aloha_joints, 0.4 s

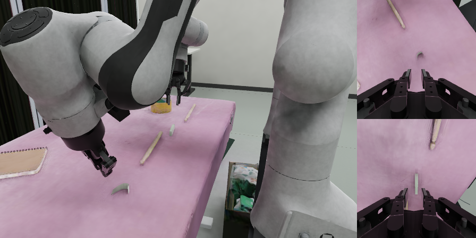R joints 8 2 -7 -147 33 141 5, 422 -193 113, -7 34 -94, -98 -22 -1, 27. L joints -11 0 33 -152 -44 138 126, 387 323 110, 10 -46 -88, -91 32 -27, 21. Camera 65 721 399, 32 -88 -35, -94 -35 1
[-0.199, 0.005, 0.576, -2.646, -0.774, 2.400, 2.204, 0.25, 0.143, 0.042, -0.125, -2.570, 0.581, 2.462, 0.095, 0.32]

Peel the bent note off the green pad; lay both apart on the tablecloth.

[-0.185, -0.040, 0.590, -2.646, -0.695, 2.372, 2.150, 0.25, 0.132, 0.001, -0.137, -2.569, 0.530, 2.416, 0.128, 0.32]
